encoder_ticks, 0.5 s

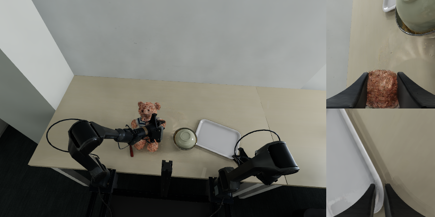R joints -79 101 -19 61 48 -76, 156 -408 19, 60 28 -75, -66 -36 -66, 10. L joints -45 92 -28 0 -31 67, 273 16 124, 61 -63 -48, -59 4 -81, 31. Camera -195 -11 961, 57 3 -82, 7 -100 1
1150,3202,1831,2746,2594,1184,10,1532,3100,1726,2049,1691,2807,31

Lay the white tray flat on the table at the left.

1106,3075,1909,2838,2727,1245,0,1532,3100,1726,2049,1691,2807,0
